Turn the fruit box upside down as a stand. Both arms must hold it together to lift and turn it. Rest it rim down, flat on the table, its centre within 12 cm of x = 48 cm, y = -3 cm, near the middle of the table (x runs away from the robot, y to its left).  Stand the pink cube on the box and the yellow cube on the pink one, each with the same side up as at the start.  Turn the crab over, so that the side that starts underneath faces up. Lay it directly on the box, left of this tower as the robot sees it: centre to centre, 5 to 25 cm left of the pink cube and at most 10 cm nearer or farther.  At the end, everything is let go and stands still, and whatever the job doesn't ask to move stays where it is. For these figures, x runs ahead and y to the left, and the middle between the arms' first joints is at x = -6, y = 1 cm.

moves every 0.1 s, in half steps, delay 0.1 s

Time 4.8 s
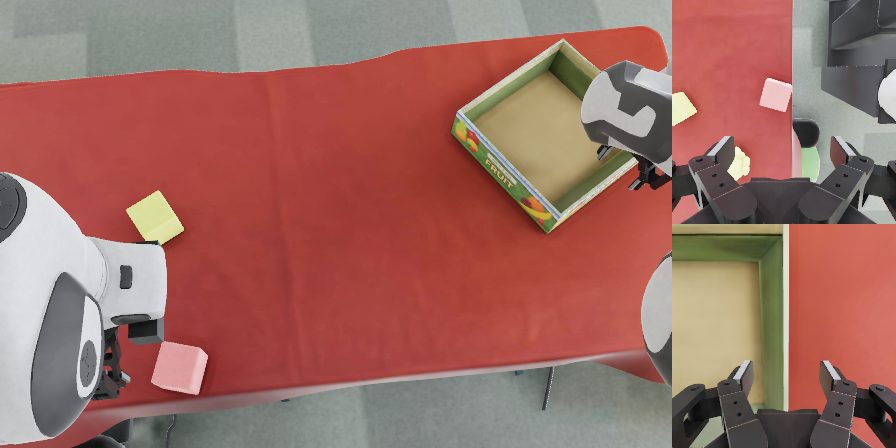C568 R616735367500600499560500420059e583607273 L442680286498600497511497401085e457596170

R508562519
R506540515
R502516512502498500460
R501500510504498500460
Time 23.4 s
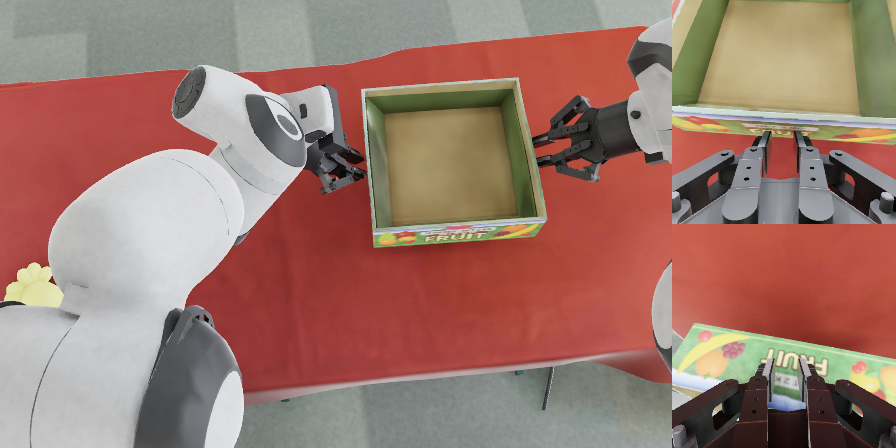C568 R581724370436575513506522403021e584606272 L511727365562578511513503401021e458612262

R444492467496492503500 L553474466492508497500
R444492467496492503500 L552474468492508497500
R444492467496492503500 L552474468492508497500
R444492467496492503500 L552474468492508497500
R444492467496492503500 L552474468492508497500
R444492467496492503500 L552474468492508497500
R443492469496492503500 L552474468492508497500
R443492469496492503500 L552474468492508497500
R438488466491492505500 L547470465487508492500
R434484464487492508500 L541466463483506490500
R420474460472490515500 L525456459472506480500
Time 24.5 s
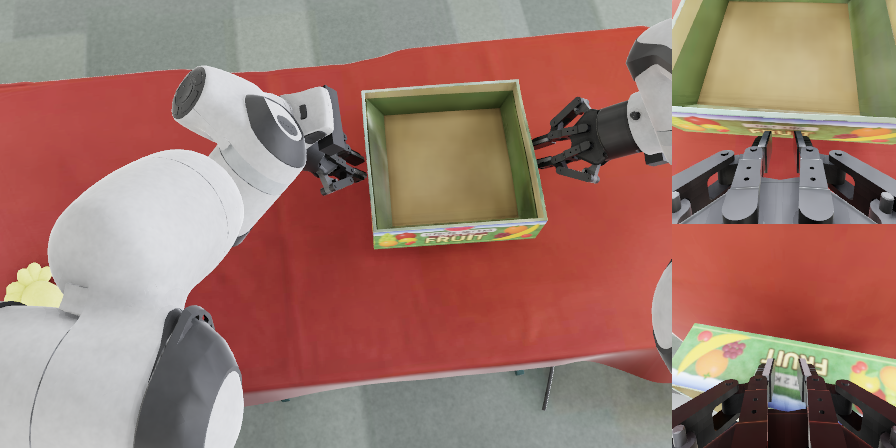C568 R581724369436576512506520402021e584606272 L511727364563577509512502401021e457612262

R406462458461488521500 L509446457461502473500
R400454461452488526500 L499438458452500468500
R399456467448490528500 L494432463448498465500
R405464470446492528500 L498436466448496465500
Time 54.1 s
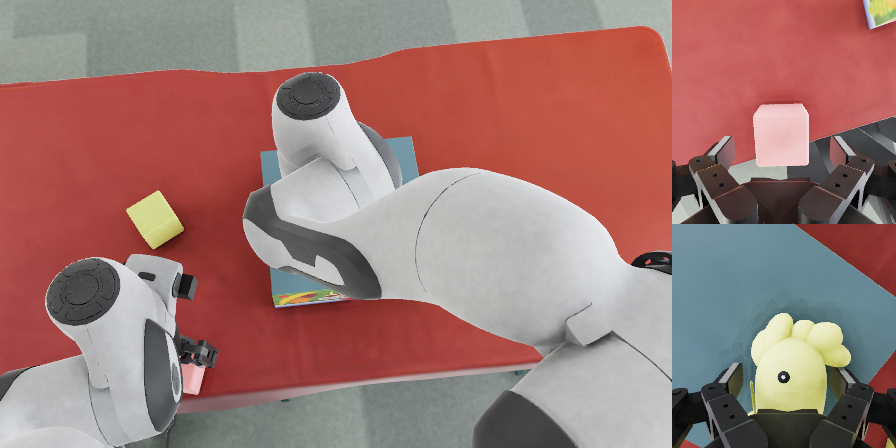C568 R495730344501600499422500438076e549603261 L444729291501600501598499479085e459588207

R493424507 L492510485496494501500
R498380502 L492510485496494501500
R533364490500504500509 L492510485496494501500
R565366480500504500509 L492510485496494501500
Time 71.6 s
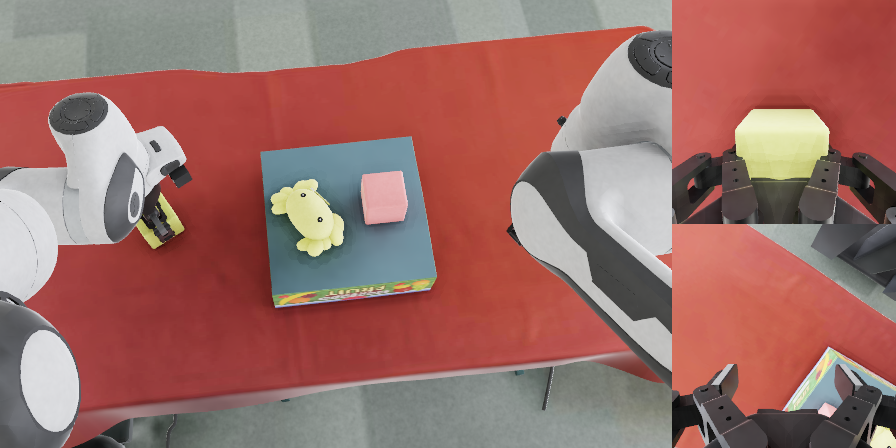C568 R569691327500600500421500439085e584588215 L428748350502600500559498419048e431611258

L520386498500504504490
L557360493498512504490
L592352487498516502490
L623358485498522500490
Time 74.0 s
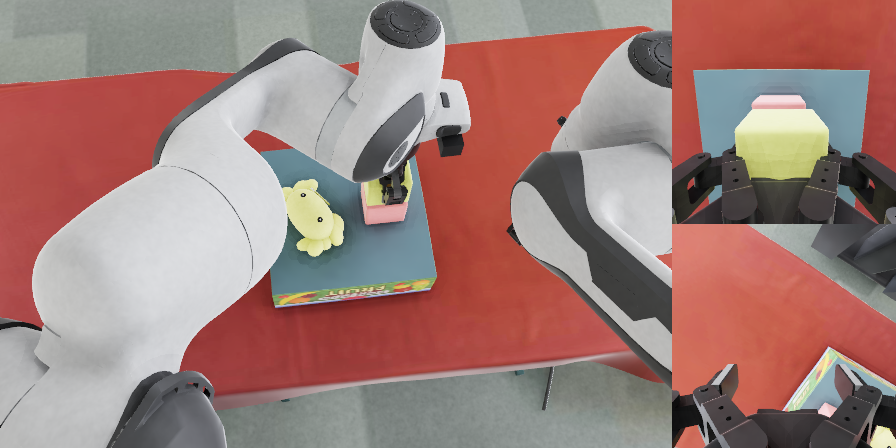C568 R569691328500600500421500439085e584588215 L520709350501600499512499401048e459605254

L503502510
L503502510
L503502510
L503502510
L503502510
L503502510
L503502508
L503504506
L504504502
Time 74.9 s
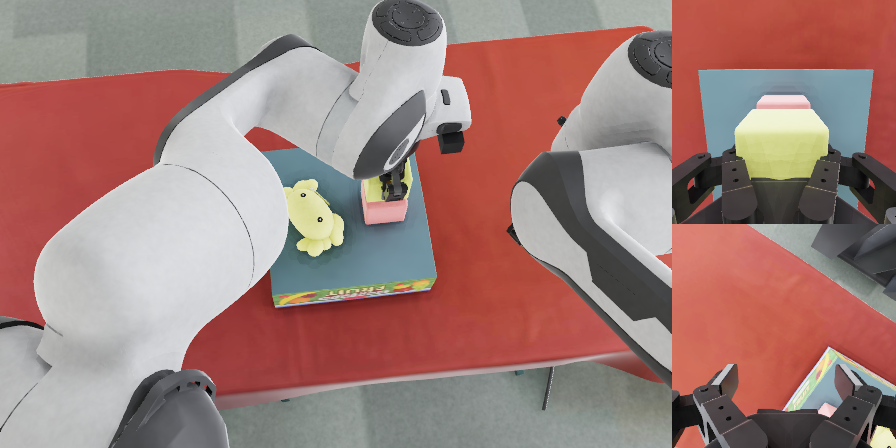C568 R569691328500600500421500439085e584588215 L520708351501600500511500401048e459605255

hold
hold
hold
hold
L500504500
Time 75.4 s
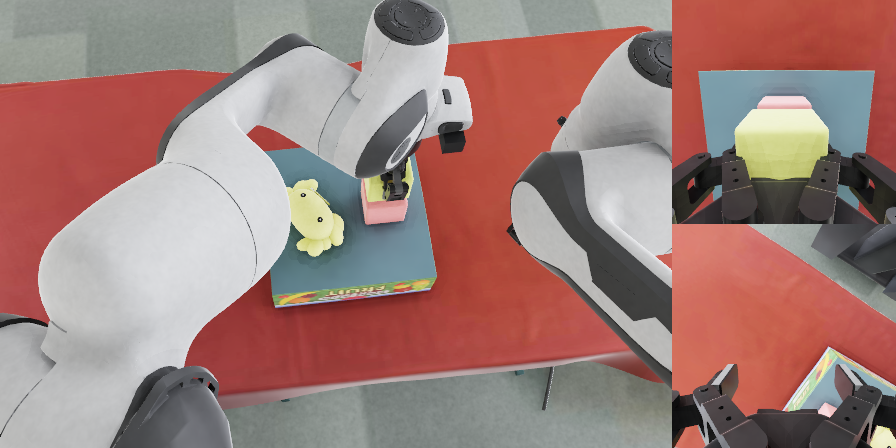C568 R569691328500600500421500439085e584588215 L520709351500600500512500401048e460606255

L502508502
L503518504
L505528507
L507534509
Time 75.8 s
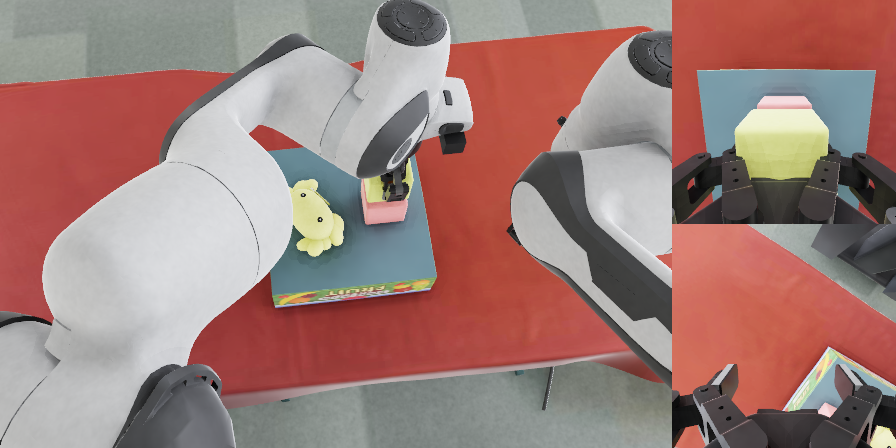C568 R569691328500600500421500439085e584588215 L520710351499600499512500401048e460607256

L509536509
L509530511
L509522511
L509510511504500497530
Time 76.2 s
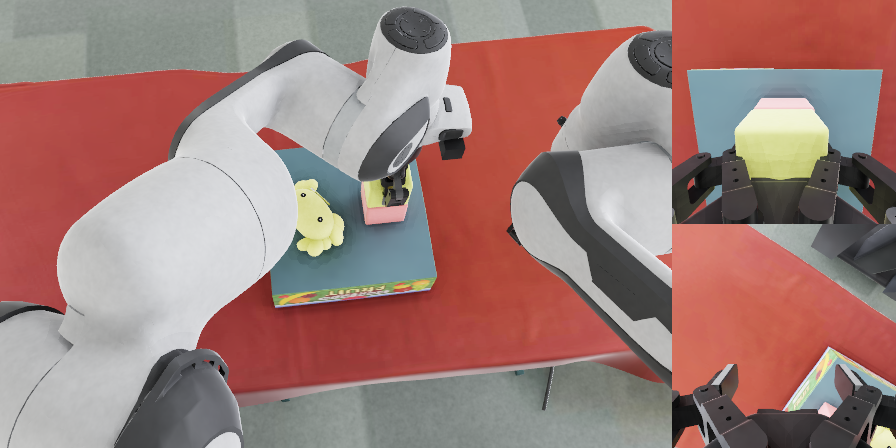C568 R569691328500600500421500439085e584588215 L520715351499600498512498401048e461609258

L507504509504500497530
L507502509504500497530
L505502507504500497524
L505484507504500497518
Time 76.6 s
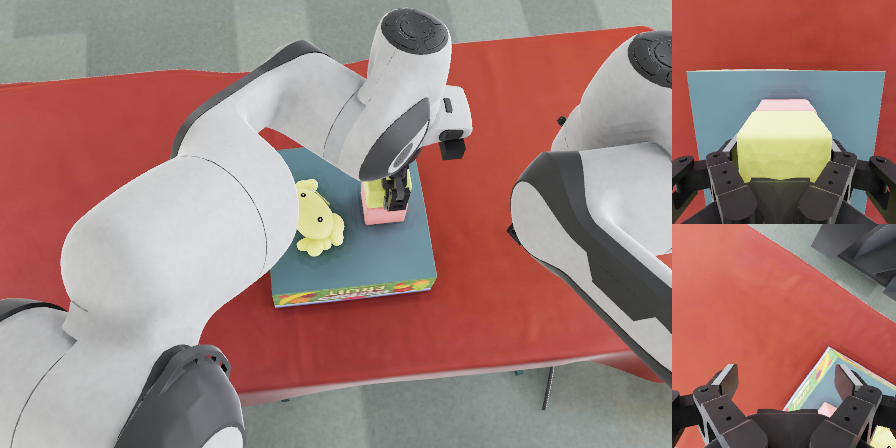C568 R569691328500600500421500439085e584588215 L521715352499600498512498401078e461609259

L505468507504500497507
L498424502504500497506
L491386491
L457374456
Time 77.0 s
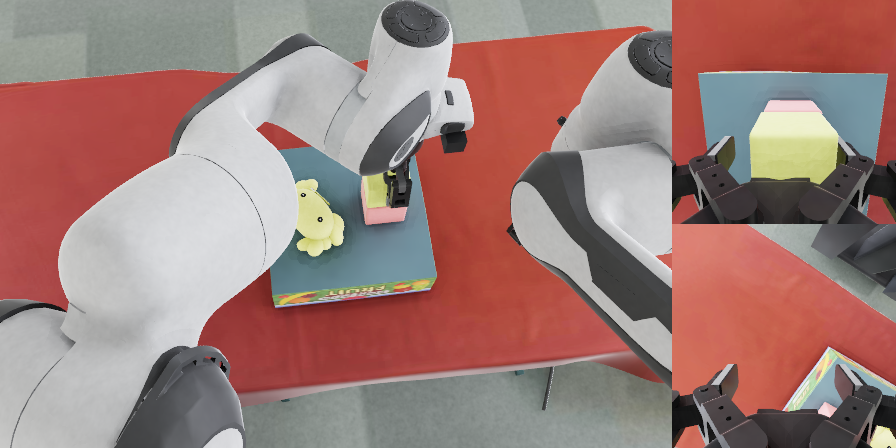C568 R569691328500600500421500439085e584588215 L521710354499600500512500401085e460607256

L429376425
L403404401
L385432389
L405464402
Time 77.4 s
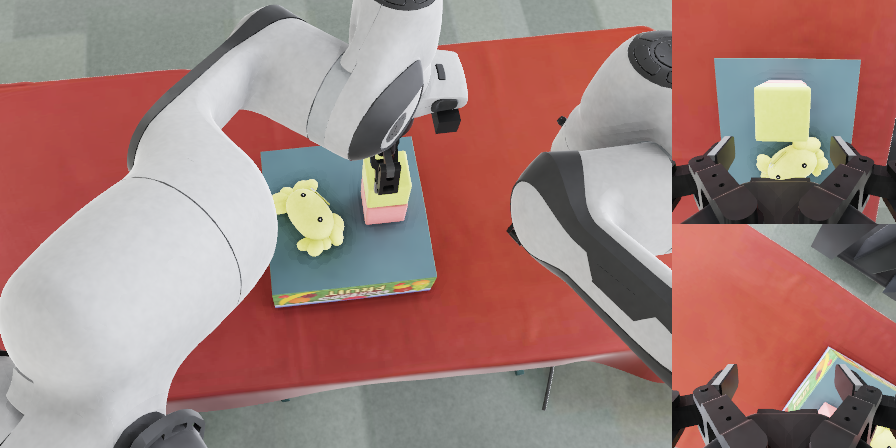C568 R569691328500600500421500439085e584588215 L513694349499600501513501401085e459600247

L433484419
L467498443
L490506465
L499508478499502494500
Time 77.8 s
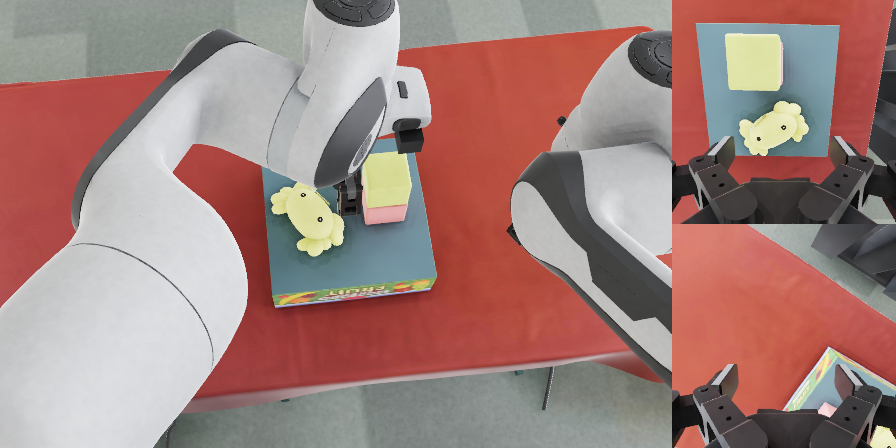C568 R569691328500600500421500439085e584588215 L503689340497600500513500401085e458594235

L500508484501502492500
L500506486501502492500
L500504486501502492500
L502504486501502492500
L502504486501502492500
L502504486501502492500
L501504488501502492500
L502504486501502492500
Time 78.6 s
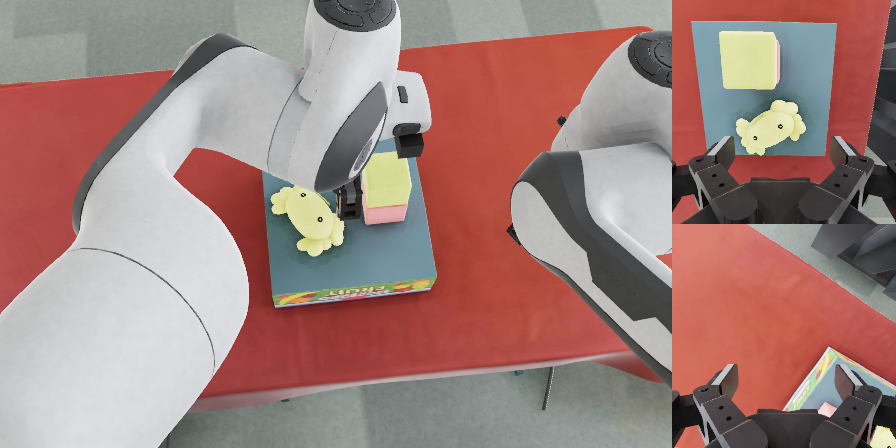C568 R569691328500600500421500439085e584588215 L503690339497600499513500401085e458593234

L498502488501502494500
L497500490503502494500
L497500490503504494500
L497500490502504496500
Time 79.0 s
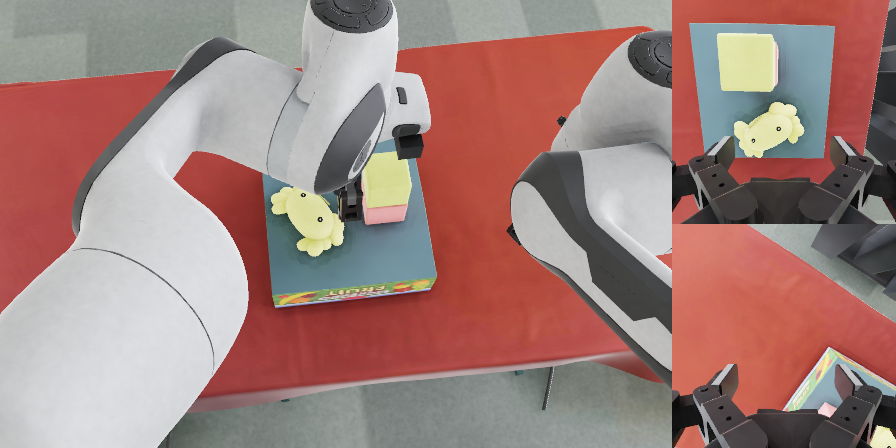C568 R569691328500600500421500439085e584588215 L503691339498600499513499401085e458593234

L497500490
L497498490
L495498489
L495498491
L495498491
L495498491
L495498491
L495498491
L495498491
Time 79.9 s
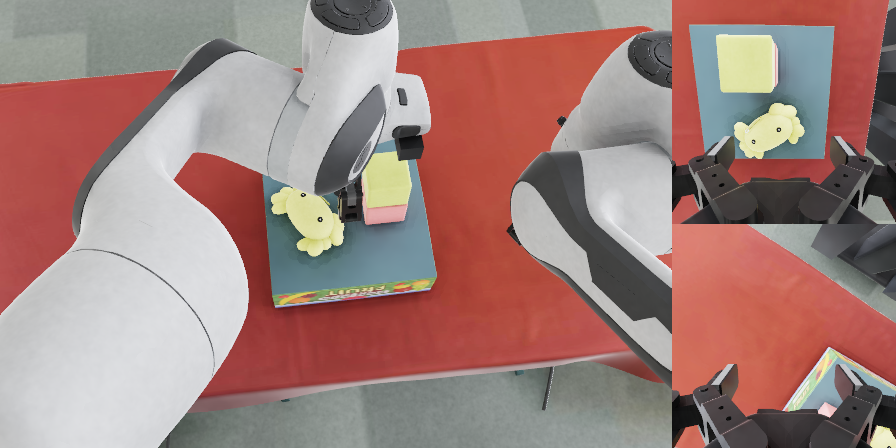C568 R569691328500600500421500439085e584588215 L504691339499600499512500401085e458593233

L495498491
L499498494
hold
hold
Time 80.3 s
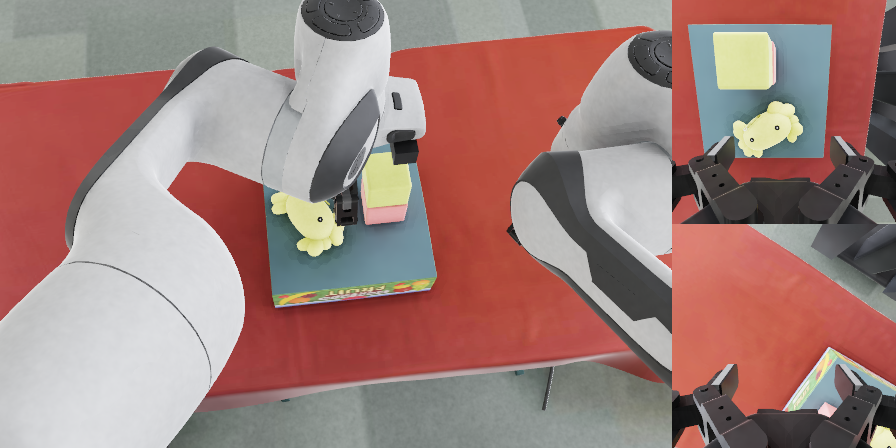C568 R569691328500600500421500439085e584588215 L503690337499600500512500401085e458593232

L504502500
L504502502
hold
hold
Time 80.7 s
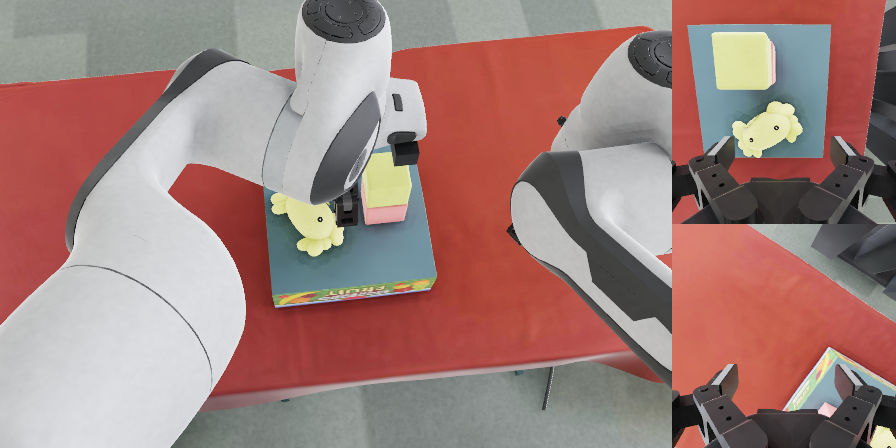C568 R569691328500600500421500439085e584588215 L503690337499600500512500401085e458592231

hold
hold
hold
hold
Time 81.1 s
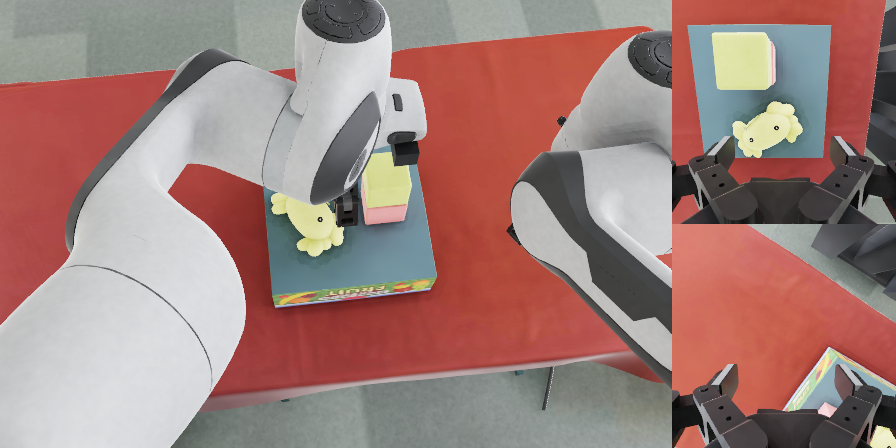C568 R569691328500600500421500439085e584588215 L503690337499600500512500401085e458592231

hold
hold
hold
hold
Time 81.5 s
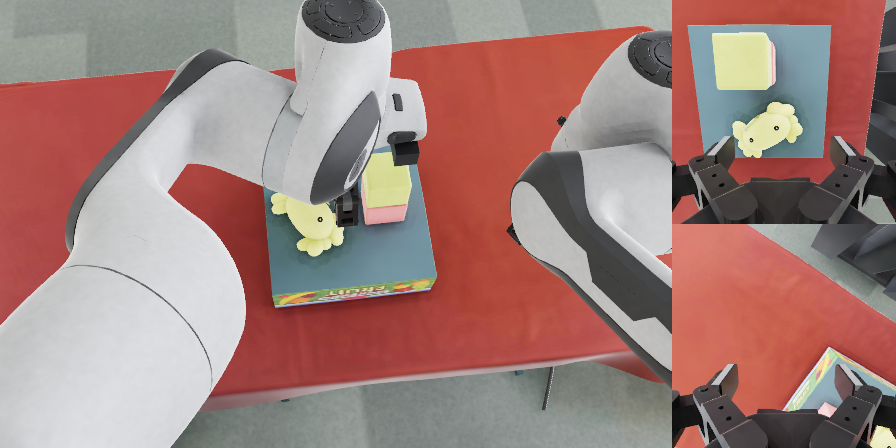C568 R569691328500600500421500439085e584588215 L503690337499600500512500401085e458592231

done
